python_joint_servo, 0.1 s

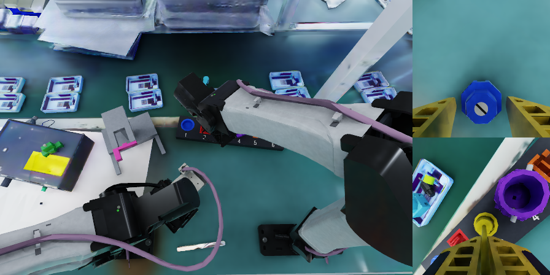R joints 43 99 63 -43 24 95, 295 -52 70, 41 -18 -89, -77 -59 -23, 6. L joints -68 54 20 -32 -10 -21, 101 60 33, 31 -30 -90, -70 -71 0, 49. Camera 22 2 590, 41 -1 -91, -2 -100 0
right.servo_j([0.743, 1.723, 1.100, -0.751, 0.424, 1.662])
right.gripper.move(0.006)
left.servo_j([-1.179, 0.940, 0.346, -0.562, -0.166, -0.363])
left.gripper.move(0.049)

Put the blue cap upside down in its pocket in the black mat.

right.servo_j([0.683, 1.838, 1.248, -0.901, 0.321, 1.604])
right.gripper.move(0.000)
left.gripper.move(0.050)
